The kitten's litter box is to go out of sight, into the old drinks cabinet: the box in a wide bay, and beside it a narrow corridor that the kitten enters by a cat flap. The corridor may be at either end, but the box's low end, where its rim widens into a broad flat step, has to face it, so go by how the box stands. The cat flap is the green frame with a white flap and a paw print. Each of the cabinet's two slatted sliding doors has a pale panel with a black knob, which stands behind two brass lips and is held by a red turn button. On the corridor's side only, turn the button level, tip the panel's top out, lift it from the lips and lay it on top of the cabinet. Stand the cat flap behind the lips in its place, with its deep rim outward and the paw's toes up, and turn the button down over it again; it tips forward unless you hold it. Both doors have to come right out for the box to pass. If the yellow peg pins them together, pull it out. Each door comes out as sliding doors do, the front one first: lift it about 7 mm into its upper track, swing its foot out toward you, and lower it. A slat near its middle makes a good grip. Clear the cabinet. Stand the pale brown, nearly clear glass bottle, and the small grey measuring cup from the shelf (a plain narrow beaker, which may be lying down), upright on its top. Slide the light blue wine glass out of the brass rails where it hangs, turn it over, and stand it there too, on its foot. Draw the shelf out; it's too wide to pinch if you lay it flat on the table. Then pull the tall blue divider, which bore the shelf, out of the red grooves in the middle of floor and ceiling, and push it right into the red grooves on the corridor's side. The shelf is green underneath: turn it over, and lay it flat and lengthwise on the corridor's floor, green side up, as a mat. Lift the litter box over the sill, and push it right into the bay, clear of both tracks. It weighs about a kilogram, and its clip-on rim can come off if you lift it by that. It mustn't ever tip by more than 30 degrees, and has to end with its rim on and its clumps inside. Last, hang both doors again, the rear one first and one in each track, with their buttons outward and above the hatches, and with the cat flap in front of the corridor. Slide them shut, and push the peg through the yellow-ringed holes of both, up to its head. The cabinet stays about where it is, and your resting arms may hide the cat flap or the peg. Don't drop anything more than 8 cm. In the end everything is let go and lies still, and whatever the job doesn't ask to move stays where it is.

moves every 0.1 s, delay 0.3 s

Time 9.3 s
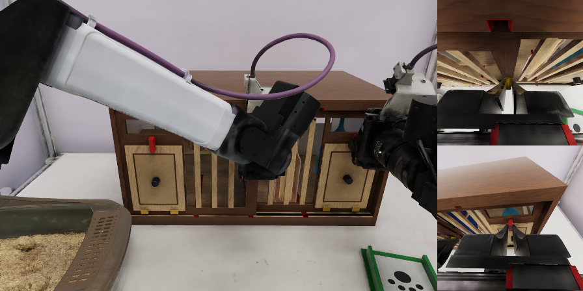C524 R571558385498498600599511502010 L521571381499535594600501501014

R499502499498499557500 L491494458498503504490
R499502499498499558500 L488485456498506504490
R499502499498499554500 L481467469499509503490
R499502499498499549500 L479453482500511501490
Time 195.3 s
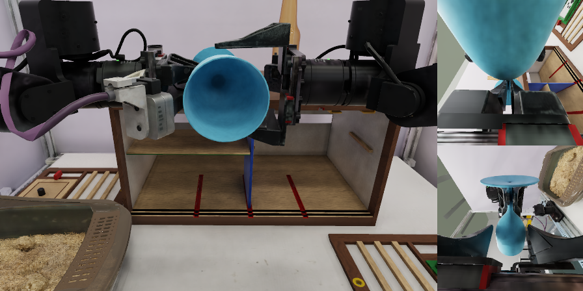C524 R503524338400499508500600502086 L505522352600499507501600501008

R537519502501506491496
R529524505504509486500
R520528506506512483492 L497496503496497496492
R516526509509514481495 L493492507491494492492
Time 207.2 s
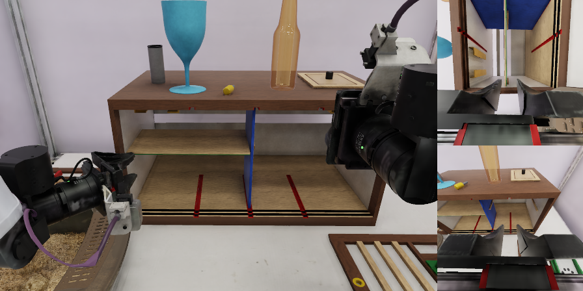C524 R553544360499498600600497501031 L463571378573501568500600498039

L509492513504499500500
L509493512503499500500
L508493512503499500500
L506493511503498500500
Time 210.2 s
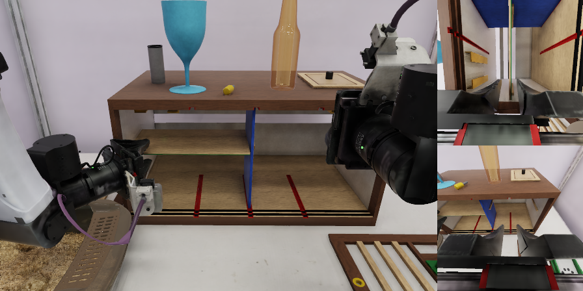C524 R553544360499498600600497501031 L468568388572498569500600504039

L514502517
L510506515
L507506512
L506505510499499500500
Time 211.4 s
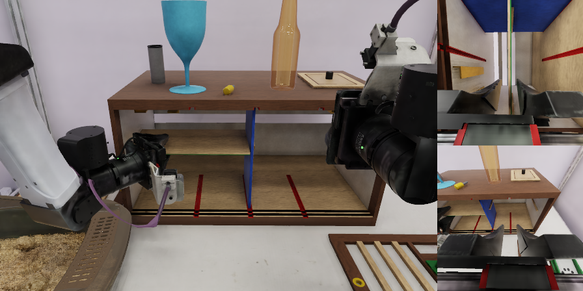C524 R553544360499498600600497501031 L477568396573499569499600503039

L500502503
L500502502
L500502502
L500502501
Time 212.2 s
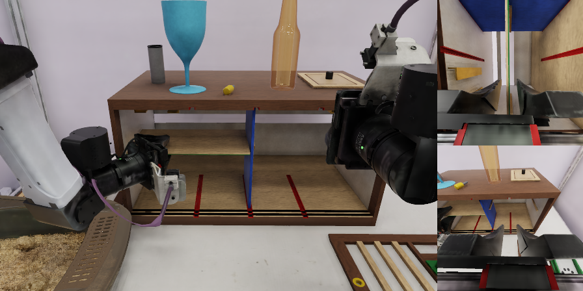C524 R553544360499498600600497501031 L477569397572500569499600502039

L500499500500501500461
L500499500500501500461
L500499499500501500475
L500500499500500500495
L499500500500500500495
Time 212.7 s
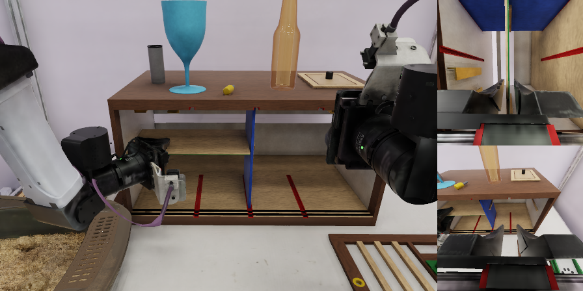C524 R553544360499498600600497501031 L477569397572500569499600502016

L499500500500500500495
L498497491501500499495
L499494482501499499495
L498493467
L496492455501498499495
L496492462
L496494463502497499495
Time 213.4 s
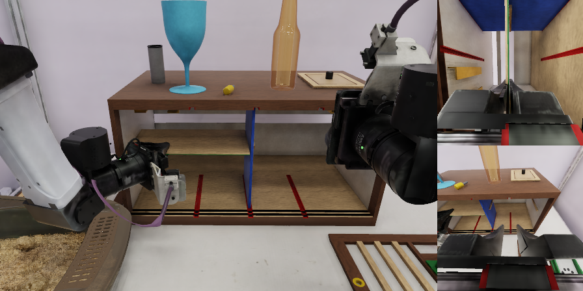C524 R553544360499498600600497501031 L477569395572500570499600501006

L495496462502497499495
L494497453501497499495
L494496463501497499495
L493500464500496500495
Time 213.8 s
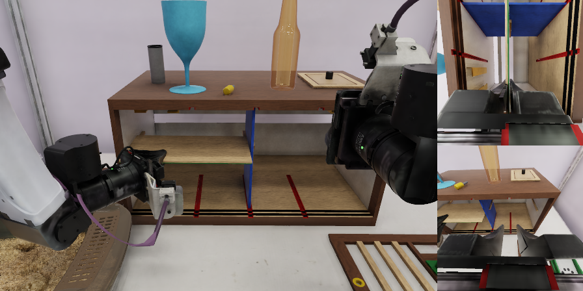C524 R553544360499498600600497501031 L477568384571501570499600500006

L492504464499495501495
L490506456498494501495
L490504466498494500495
L490500468500493500495
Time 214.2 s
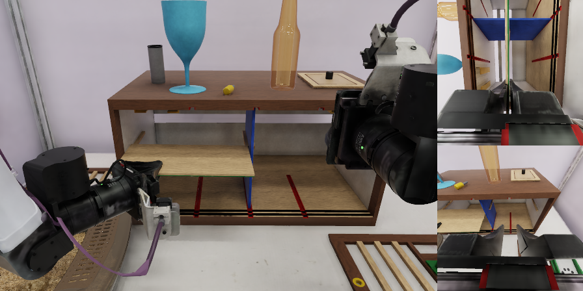C524 R553544360499498600600497501031 L477569372571502570498600500006

L491494467502492499495
L492492461501491500495
L490491473501491499495
L488494490500491499495
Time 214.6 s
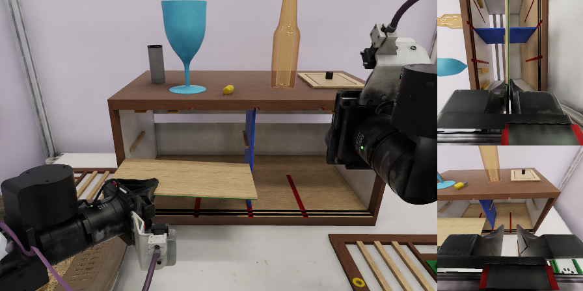C524 R553544360499498600600497501031 L477572360570507571494600496006

L486505502498491500495
L488511503497493501495
L492506501498496500495
L494496500502498497495
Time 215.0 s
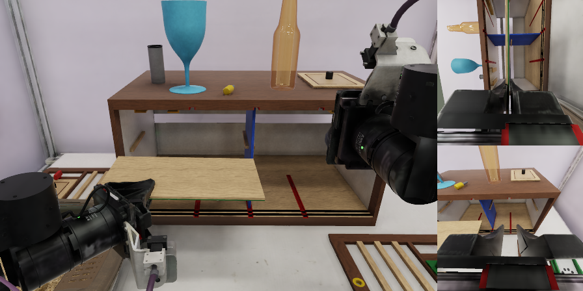C524 R553544360499498600600497501031 L478567351569503573496600500006

L495494499502499496495
L497494499502499496495
L498492500503499496495
L499490501503499497495
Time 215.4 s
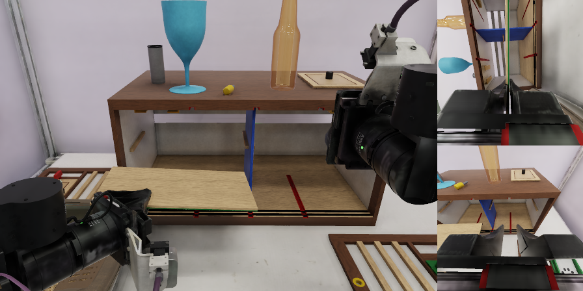C524 R553544360499498600600497501031 L476571351565510575491599495006

L500491501503500498495
L500495500
L500498500
hold
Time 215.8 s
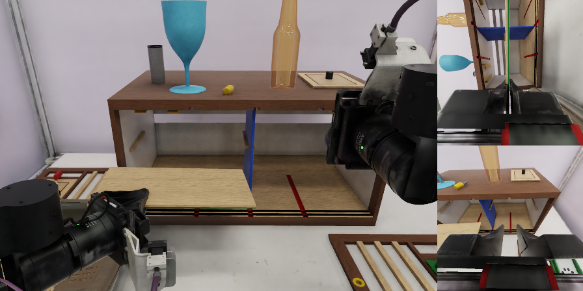C524 R553544360499498600600497501031 L475570351565507576494600496006

hold
hold
hold
hold
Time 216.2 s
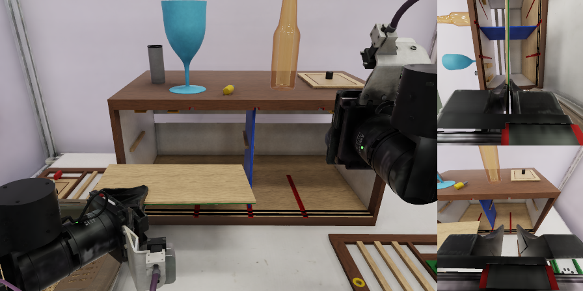C524 R553544360499498600600497501031 L475569351564506576495600497006

L504493496500502500495
L507485492501504500495
L518478488502504499495
L529475487503503498495
L537480489501502499495
L538490490499501504495
L536496490497499506495
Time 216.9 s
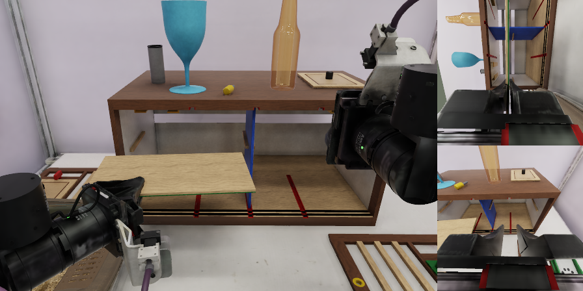C524 R552544360499498600600497501031 L476563349566499575500600502006

L537496488497500508495
L530498491498499507495
L507490493497501507495
L486481494497502507495
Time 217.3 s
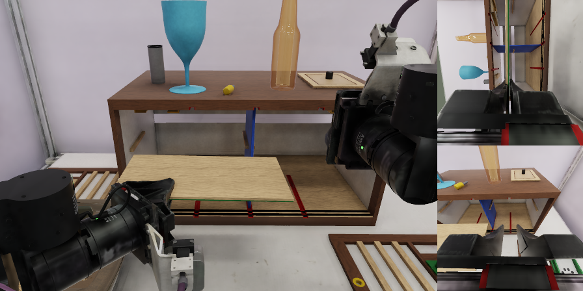C524 R552544360499498600600497501031 L489561343571502570497600500006

L478474494497503506495
L477467494497504504495
L481477493495506507495
L481486492494507510495
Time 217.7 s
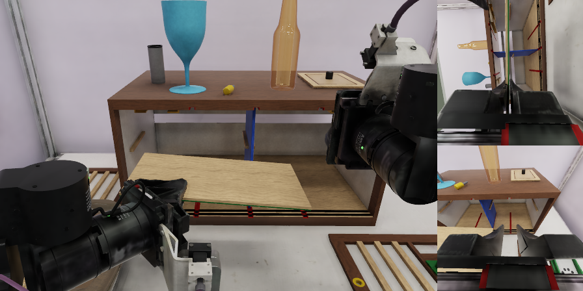C524 R552544360499498600600497501031 L491557340572505569494600499006

L488499493493507511495
R497502503501500503500 L488493492494507508495
R494504506502499505500 L488485492496507506495
R492506508503499507500 L483475492497507504495
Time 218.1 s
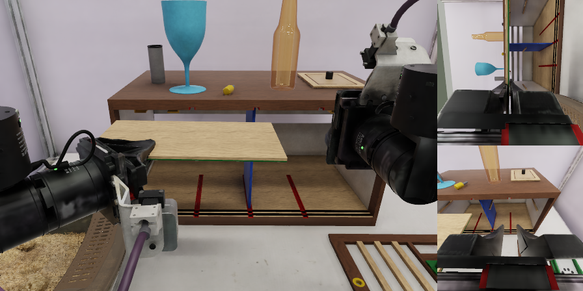C524 R552544360499498600600497501031 L481543340572501569498600501006

R493504507504500507500 L485476492498506502495
R490511511504501507505 L486473493500504500495
R488519514503502507505 L487473496502502500495
R487522516503502508500 L487476499501500500495
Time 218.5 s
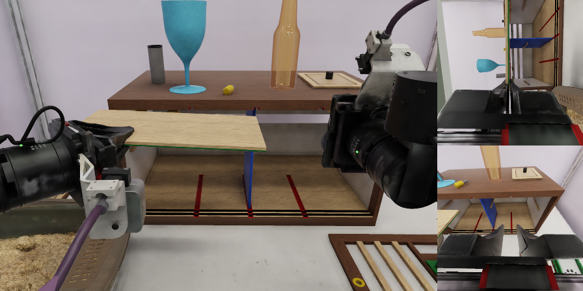C524 R551547361499499600600498501031 L474537340573503569497600499006

R479521514503502506500 L491481499491500490495
R473517513503502505500 L498487496481503480495
R467508511504503506500 L504493494471505470495
R475498509505503507500 L505498495474505475495
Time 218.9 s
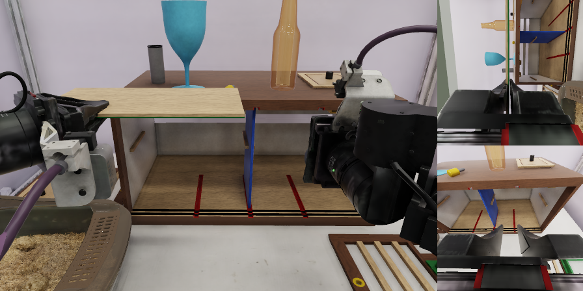C524 R547557365499501600600497501035 L468529340570499571500600502006

R472489511506503508500 L505501496471504474495
R469485511507503508500 L506502496468504472495
R460489513506502507500 L505501497464504468495
R466493510504502505500 L505499497470504472495
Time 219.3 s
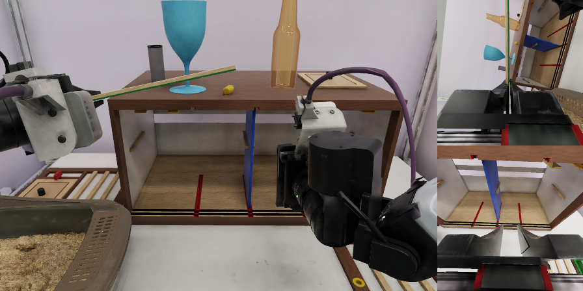C524 R537567367497504600600493503035 L467526340570495571523596484006

R478493518503502504500 L506500495470505471495
R487489524503503504500 L507500494470506472495
R490488528504503504500 L508498493471506473495
R491491528503502503500 L507496494474505475495
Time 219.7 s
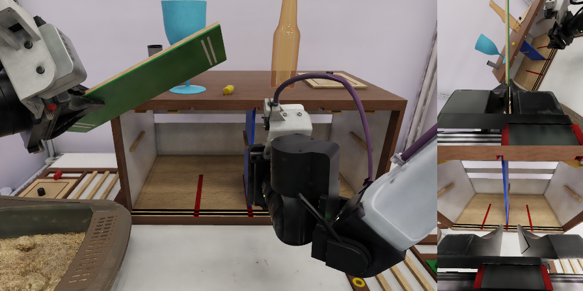C524 R526568370495503600600495505035 L466527341569495572547579461006

R493493524503501503500 L509498493477506479495
R495492518503500503500 L508499493483505485495
R497490516503500503500 L507497494482505484495
R499489515503501503500 L506496494482504483495
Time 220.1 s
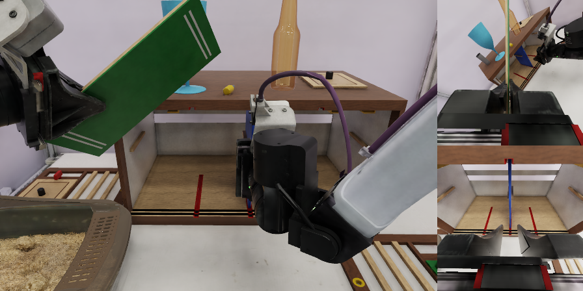C524 R522568376497502600600496503035 L466527341568495573563555445006

R499488517503501503500 L505495495480504481495
R500489517503502502500 L505495495480504480495
R501491517502502502500 L506494494479505480495
R501492516502502502500 L507493494480505480495
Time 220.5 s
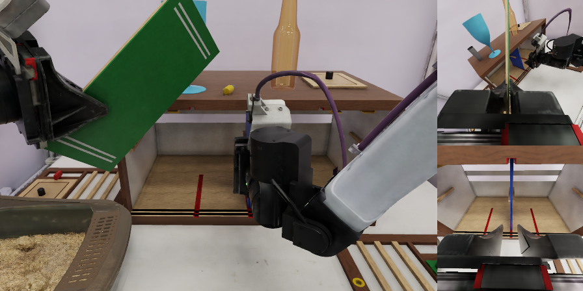C524 R522568379497502600600496503035 L466528340569496573569536437006

R501492513 L507492494470505469495
R500493510 L508492494460505457495
R500494508 L507491495451505447495
R500493508 L509490493447505442495
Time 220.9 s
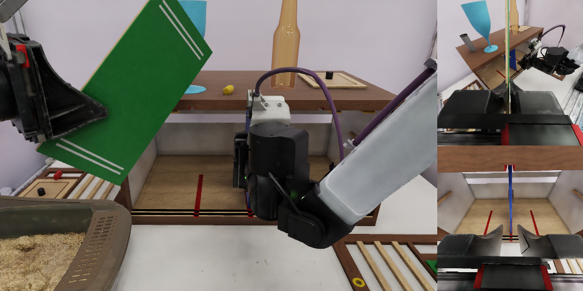C524 R522567382498501600600497502035 L466529341568497573573510433006

R500493507 L511493492444507440495
R500493507 L511497492442508438495
R501494506 L510501493440508438495
R501497504 L508500495439507438495
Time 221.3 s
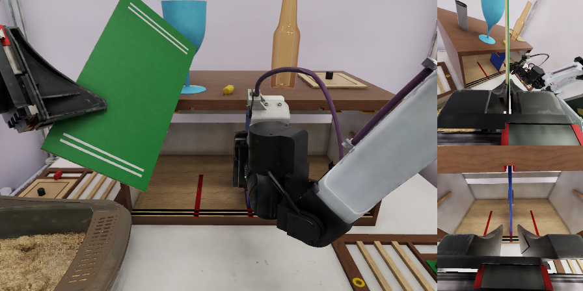C524 R522567382498501600600497502035 L465527341565496576565451442006

R501499502 L507498495455506454495
L505496497471505470495
L503497498485504484495
L503498498492503492495
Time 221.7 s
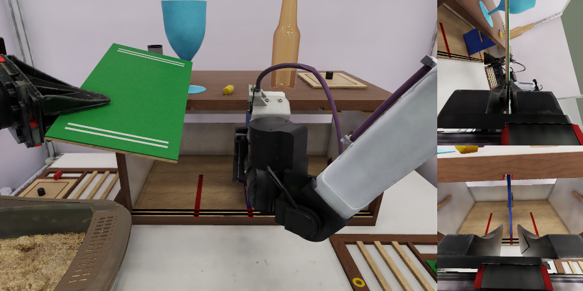C524 R522566384499500600600498501035 L467527340566498575521404480006

L502502499494502496495
L502504499495502498495
L502505500496502499495
L502505500497502500495
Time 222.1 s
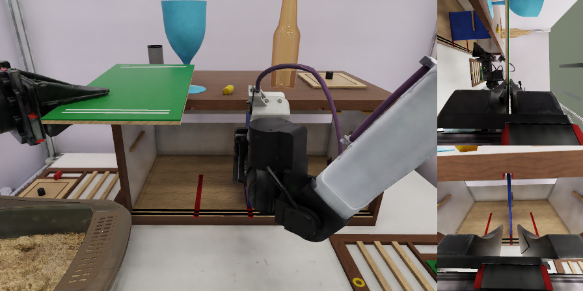C524 R522566384499500600600498501035 L467526340568497574502400494006

L501505501
L501504501
L500503500
L500502500
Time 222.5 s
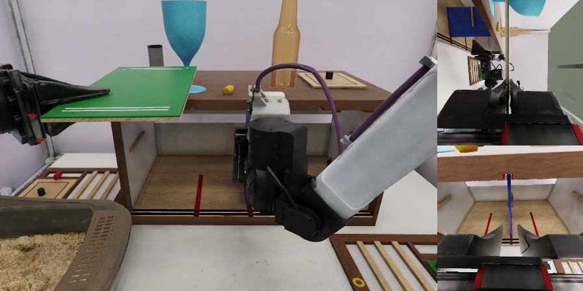C524 R522566384499500600600498501035 L468526339569498573500400497006

L500502500
hold
hold
hold
hold
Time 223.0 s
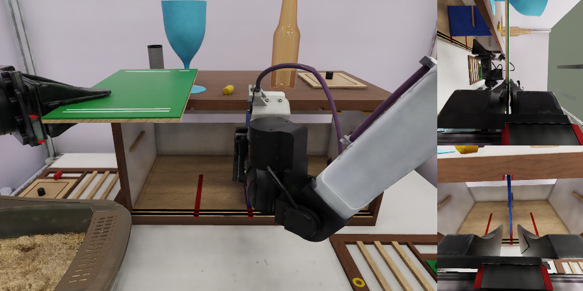C524 R522566384499500600600498501035 L468526340569499572500400498006

hold
hold
hold
R498500509500499499500
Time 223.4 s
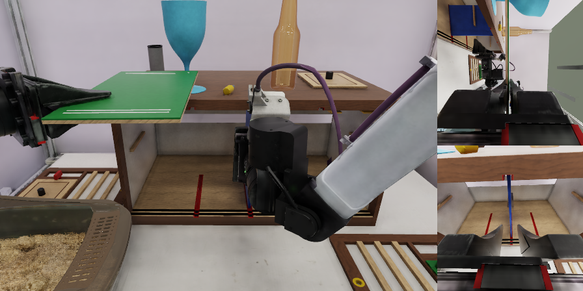C524 R522566384499500600600498501035 L468527340569500572501400499006

R497500518500498499500
R497501517
R498504517
R498505514499498498500
R497504516
R499504515
